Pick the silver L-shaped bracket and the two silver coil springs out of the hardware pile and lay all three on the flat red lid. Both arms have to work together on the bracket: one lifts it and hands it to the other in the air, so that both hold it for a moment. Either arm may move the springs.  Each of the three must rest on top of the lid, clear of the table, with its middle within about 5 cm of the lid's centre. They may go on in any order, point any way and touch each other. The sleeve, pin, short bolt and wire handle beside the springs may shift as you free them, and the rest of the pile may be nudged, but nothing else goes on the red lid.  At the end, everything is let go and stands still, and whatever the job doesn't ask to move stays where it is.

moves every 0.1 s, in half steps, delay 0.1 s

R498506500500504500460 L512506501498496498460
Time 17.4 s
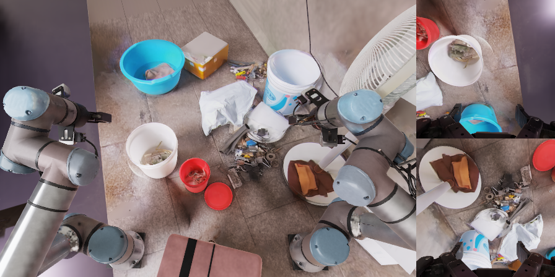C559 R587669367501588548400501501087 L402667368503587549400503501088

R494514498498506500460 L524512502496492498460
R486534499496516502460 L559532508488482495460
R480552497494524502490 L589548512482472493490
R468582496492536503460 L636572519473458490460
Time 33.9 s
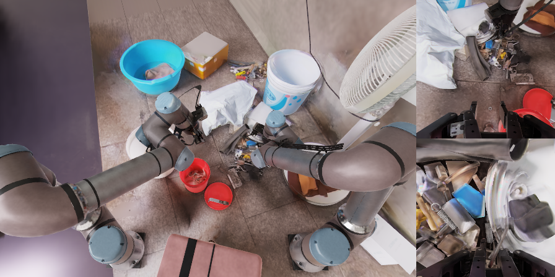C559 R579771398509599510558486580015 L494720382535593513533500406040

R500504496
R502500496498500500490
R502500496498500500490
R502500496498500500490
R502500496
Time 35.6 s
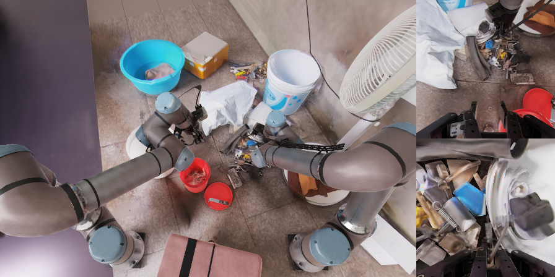C559 R580771397509599509558487580010 L494720382535593513533500406040

R521444460
R506430441500496500490
R489422427498492500490
R451422403496484500490
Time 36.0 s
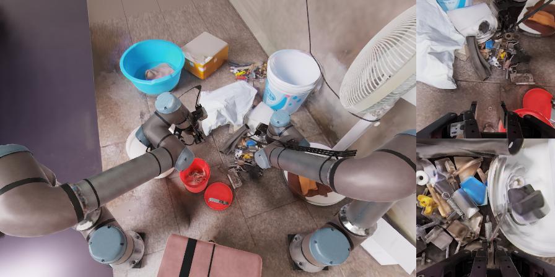C559 R582764393509599509558487581010 L494720382535593513533500406040

R418428387494478502490
R387444369492472503490
R366460357490468503490
R349478346490464503490
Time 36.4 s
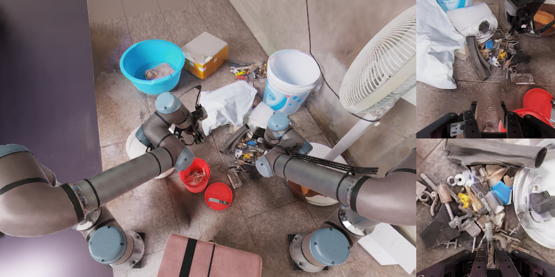C559 R573756380508599508551489585010 L494720382535593513533500406040

R339492336488462503490
R333502333488462503490
R332508331488462505490
R335514335488462505490
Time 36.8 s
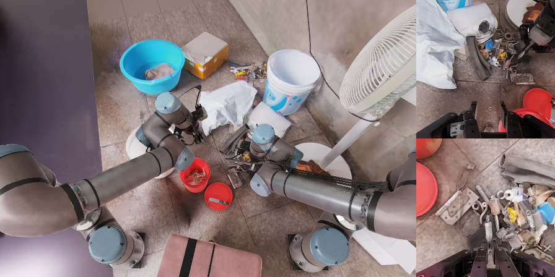C559 R554754362506600504538494592010 L494720382535593513533500406040

R339516338488464503490
R358530355490470503490
R373542370492476503490
R399556394496484500490
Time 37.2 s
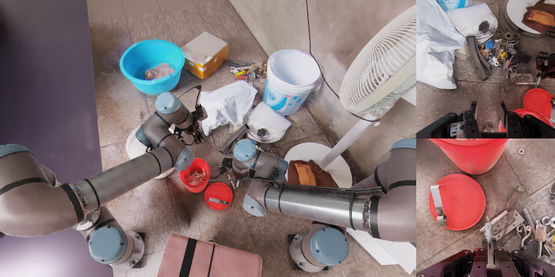C559 R535756343504600501524498597010 L494720382535593513533500406040

R418566413498490500490
R444564440
R463558458
R478544473
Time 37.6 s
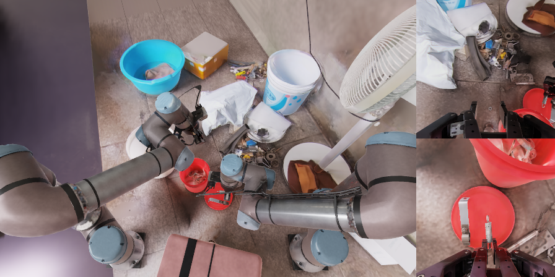C559 R524762333504600500519500598010 L494720382535593513533500406040

R489534485
R495522490498500500514
R498512494498500500506
R500506496498500500506
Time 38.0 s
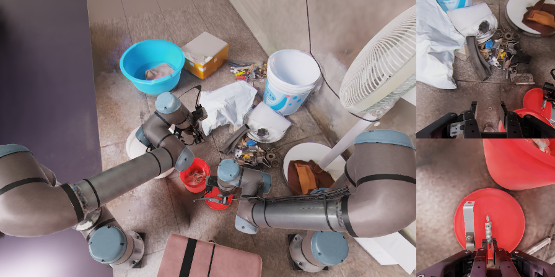C559 R522768330504600500518500598010 L494720382535593513533500406040

R500504498500500500506
hold
hold
hold
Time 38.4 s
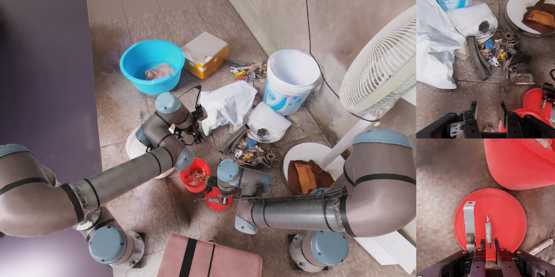C559 R522768330504600499518500598016 L494720382535593513533500406040

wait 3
R500490500
R500482500
R502460506
R505440514
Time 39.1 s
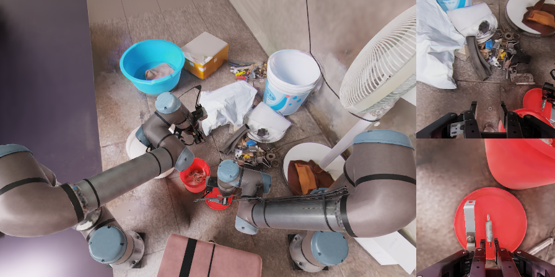C559 R522768330504600500518500598016 L494720382535593513533500406040

R519428541500500504506
R533422568500498506506
R553430607501498508506
R569440638501496510506
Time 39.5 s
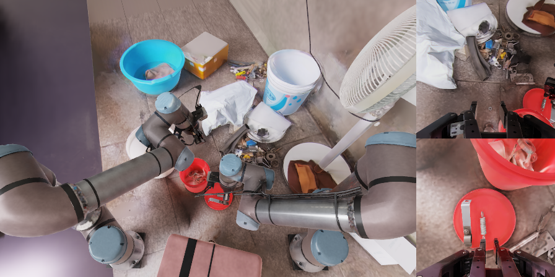C559 R524760334503600500518500598017 L494720382535593513533500406040

R585450665501496510500
R594456682503496512500
R599464690503496512500
R601470690503496512500
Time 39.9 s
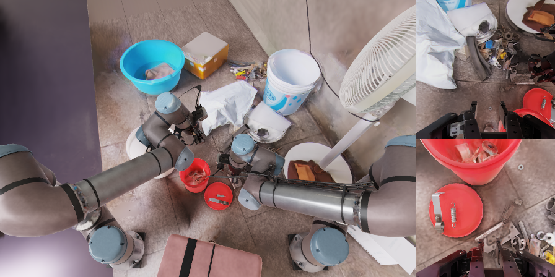C559 R533754352499600500517500599022 L494720382535593513533500406040

R596480682503496512500
R592490674503496510500
R580502651503496510500
R571510632501498508500
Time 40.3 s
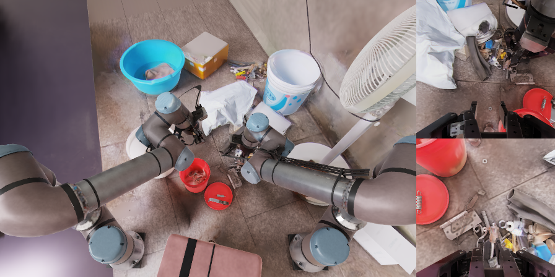C559 R544751374494600501515500599022 L494720382535593513533500406040

R553512601500498506500
R539512576
R525508548
R514506529
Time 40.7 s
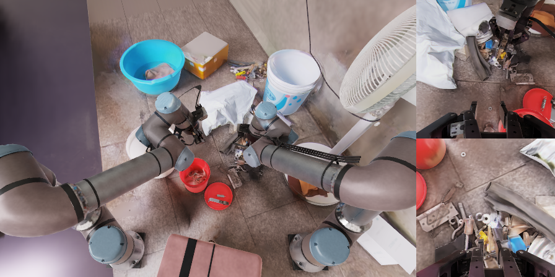C559 R552753387492600501514500599022 L494720382535593513533500406040

R507502516
R503500508
R500500504
hold
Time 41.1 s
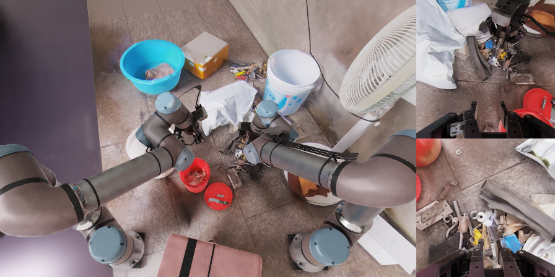C559 R553753390492600501514500599022 L494720382535593513533500406040

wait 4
R493510509
R485522515
R481540519
R481558519502500502500
R489562515
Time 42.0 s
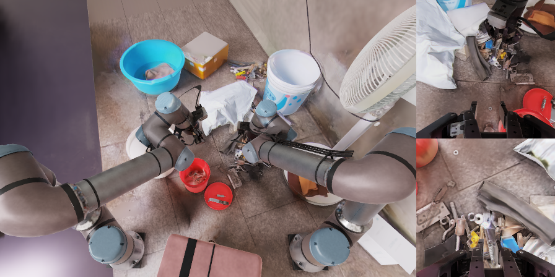C559 R552756391491600501514500599022 L494720382535593513533500406040

R497560508
R510552501
R518542497
R526534496
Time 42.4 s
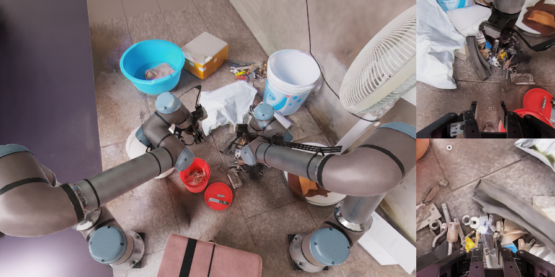C559 R551762393490600502514499599022 L494720382535593513533500406040

R530526494
R532522494
R534520494
R533520490
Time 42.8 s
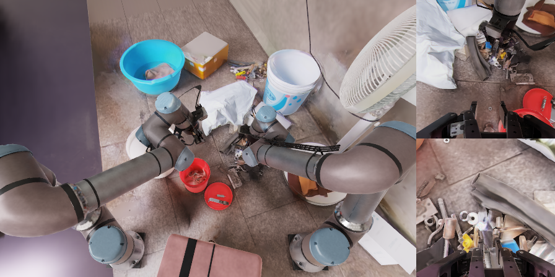C559 R553765393489599503514498599022 L494720382535593513533500406040

R533522488
R500500500500500500500
hold
R496498500
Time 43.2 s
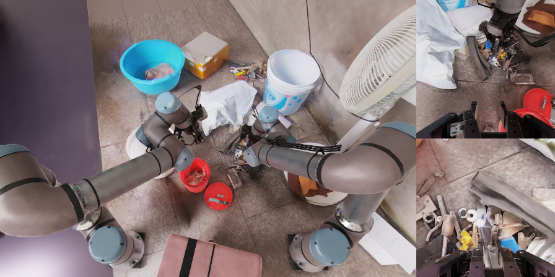C559 R554765394489599504514498599022 L494720382535593513533500406040

R488494501
R488488501
R488484501
R489486493496494498500
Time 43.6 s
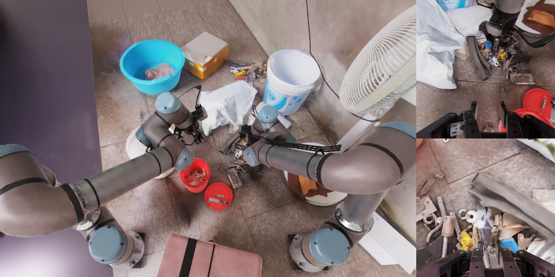C559 R554765394489599504514498599022 L494720382535593513533500406040

R491488485494490496500
R493492482494490496500
R495496482496492496500
R497498488498494498500
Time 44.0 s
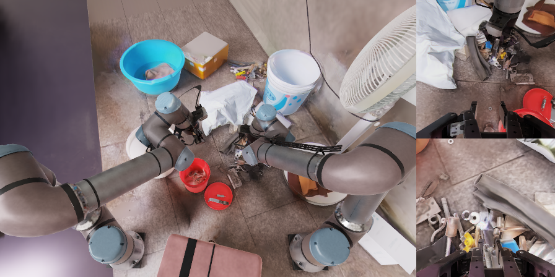C559 R553763393490599502511500599022 L494720382535593513533500406040

R497498492
R500498494
R500500496
R500500496
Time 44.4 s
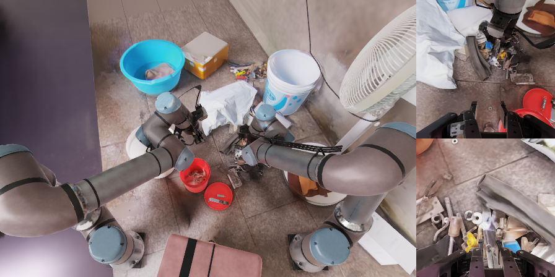C559 R552763392490600501509500600022 L494720382535593513533500406040

hold
hold
hold
hold
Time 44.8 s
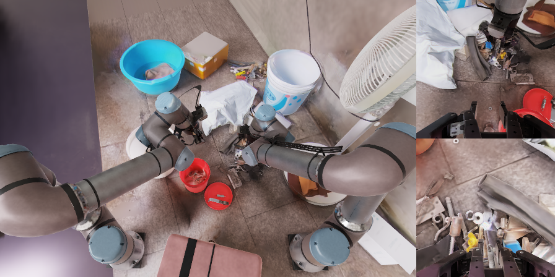C559 R552763391491600500509500600022 L494720382535593513533500406040

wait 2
R506508502500504500500
R514518501
R522520501
R528520500
R532516500
R534514500
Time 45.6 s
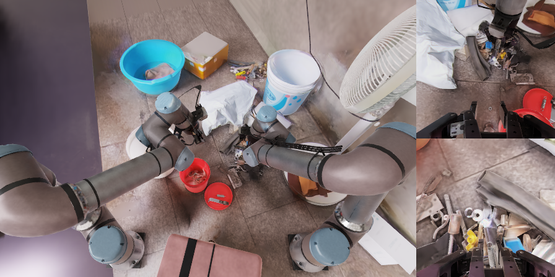C559 R554765391491600501510500599022 L494720382535593513533500406040

R526512500
R518514501
R508514501
R502514502
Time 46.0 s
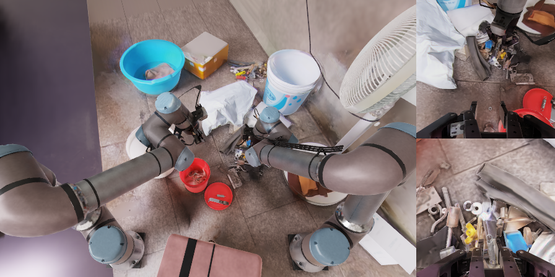C559 R558766391491600501510500599022 L494720382535593513533500406040

R500512500
R500508500
R500506500500502500478
R500504500500502500478
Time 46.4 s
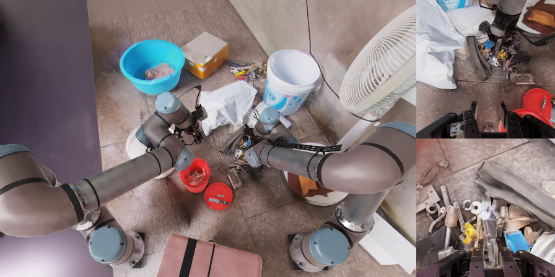C559 R558767391491600501510500599022 L494720382535593513533500406040

R500504500500502500478
hold
R500502500500500500488
R500502500500500500489
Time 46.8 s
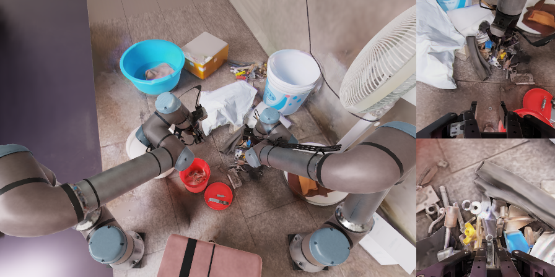C559 R558768391490600501511500599011 L494720382535593513533500406040

R500502500500500500489
R500500500500500500489
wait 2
R502494498
R502488498
R498468494
R493446488
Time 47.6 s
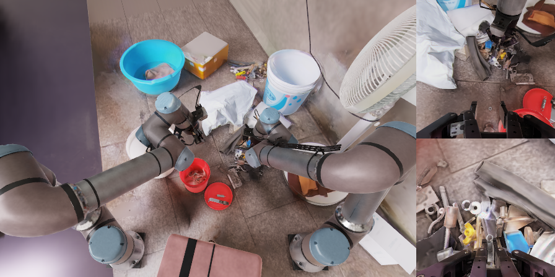C559 R558768391491600501511500599011 L494720382535593513533500406040

R471428462500502496490
R450414435499502492490
R421424397499504486490
R399438366499506482490
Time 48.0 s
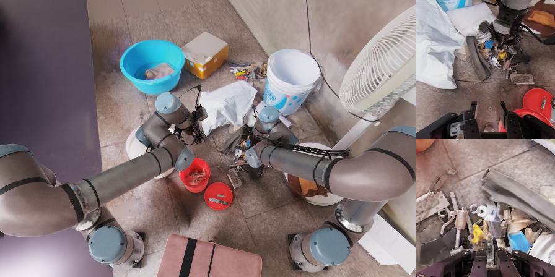C559 R555760387492600501512500599011 L494720382535593513533500406040

R381464340497506480490
R370484322497508478490
R365498315497508478490
R363508309497508478490
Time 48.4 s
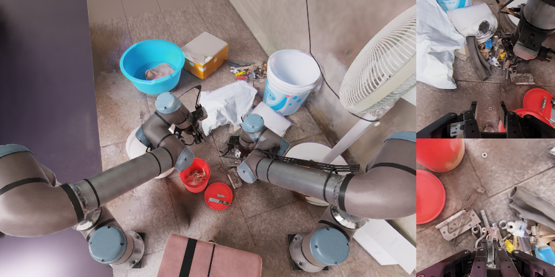C559 R541755369500600499515501599011 L494720382535593513533500406040

R372522322499506480490
R383534335499506482490
R405552366499504488490
R425566393499502492490
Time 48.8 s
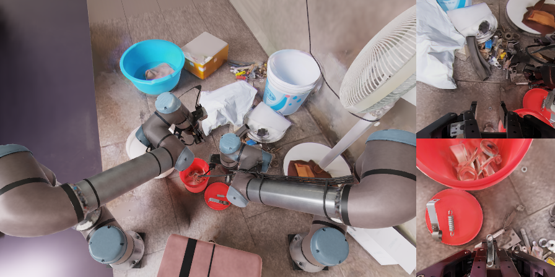C559 R525758348508600498518500598011 L494720382535593513533500406040

R447566425
R465562450
R478548469
R489536483
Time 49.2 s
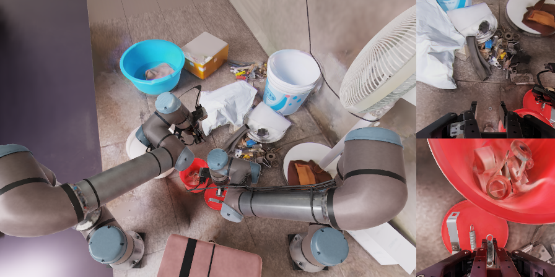C559 R518765338511599498519500598011 L494720382535593513533500406040

R493522490500500500514
R498512496500500500505
R498506498500500500505
R500502498500500500505
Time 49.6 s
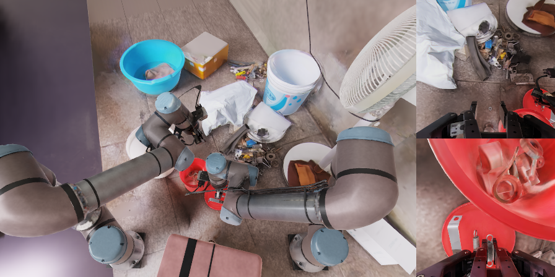C559 R517769336511599498519500598012 L494720382535593513533500406040

hold
hold
hold
hold
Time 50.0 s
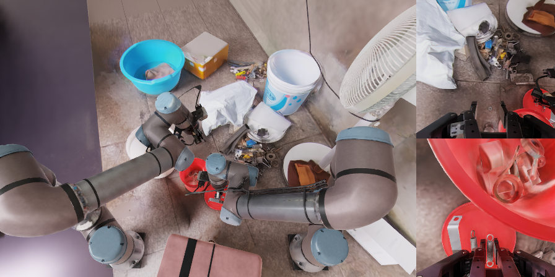C559 R517769336511599498519500598015 L494720382535593513533500406040

R498488500
R498478500
R500450502
R502426504
R519398511
R533376516
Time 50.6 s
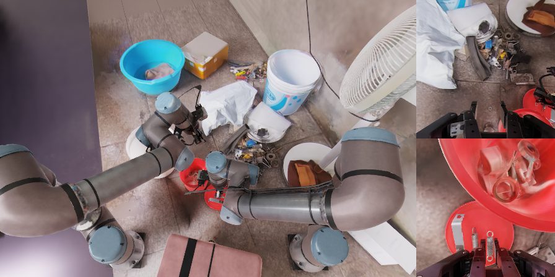C559 R517764336511599498519500598015 L494720382535593513533500406040

R547372521
R558374522
R553398521
R545418517
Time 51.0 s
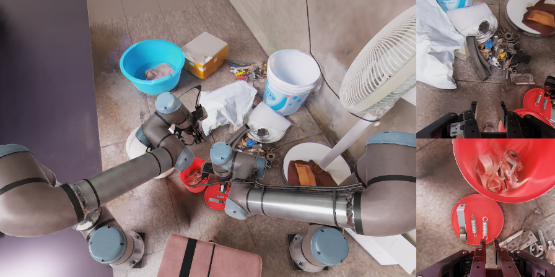C559 R522750338511599498519500598015 L494720382535593513533500406040

R531446512
R519466509
R510482505
R506490504
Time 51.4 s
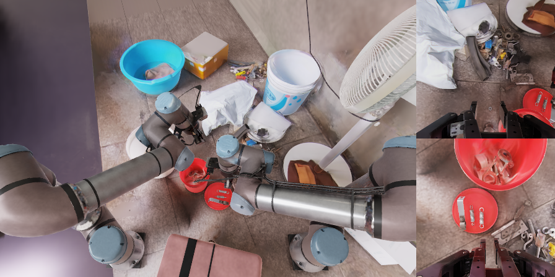C559 R526742339511599498519500598015 L494720382535593513533500406040

R502494502
hold
hold
hold
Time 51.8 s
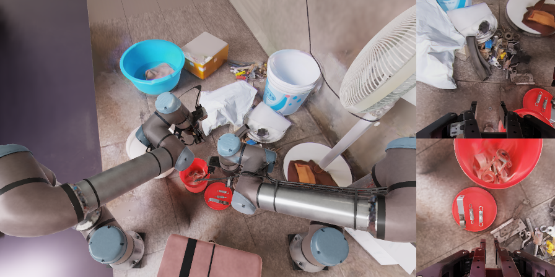C559 R527741340511599498519500598015 L494720382535593513533500406040

R498504500
R498504500
R498504500
hold
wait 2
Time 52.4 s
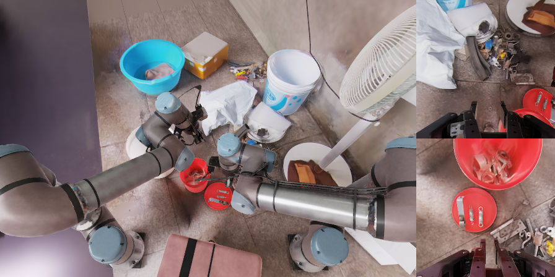C559 R526741340511599498519500598015 L494720382535593513533500406040

hold
hold
hold
hold
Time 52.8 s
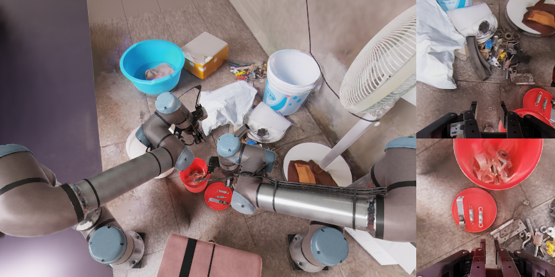C559 R526742340511599498519500598015 L494720382535593513533500406040

hold
hold
hold
hold
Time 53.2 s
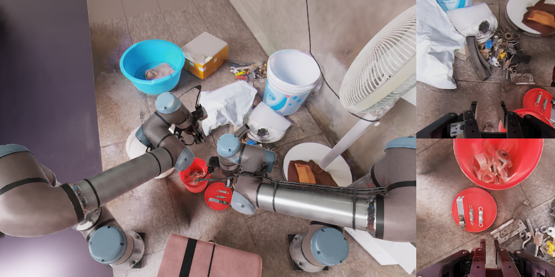C559 R526742340511599498519500598015 L494720382535593513533500406040

hold
hold
hold
hold
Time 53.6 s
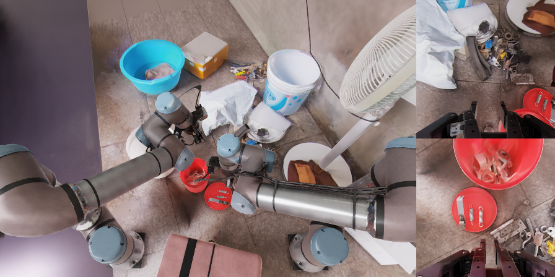C559 R526742340511599498519500598015 L494720382535593513533500406040

done
